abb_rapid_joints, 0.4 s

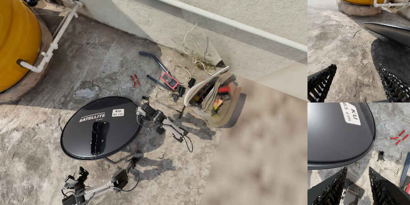R joints 5 63 84 -84 -12 -21, 213 -170 281, 42 26 -87, 49 -87 -2, 51. L joints 63 91 94 -60 50 47, 278 497 297, 83 -4 -55, -1 -100 4, 94. Camera 95 -166 1301, 12 -12 -99, -74 -68 0
T_ROB_R: MoveAbsJ [5.2,62.9,83.8,-83.5,-12.5,-20.9], vmax, fine, tool0;
T_ROB_R: g_MoveTo 51.3;
T_ROB_L: MoveAbsJ [63.4,91.1,94.1,-60.5,49.6,47.0], vmax, fine, tool0;
T_ROB_L: g_MoveTo 94.0;

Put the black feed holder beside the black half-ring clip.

T_ROB_R: MoveAbsJ [-5.5,69.0,78.0,-76.5,-15.4,-34.7], vmax, fine, tool0;
T_ROB_R: g_MoveTo 52.2;
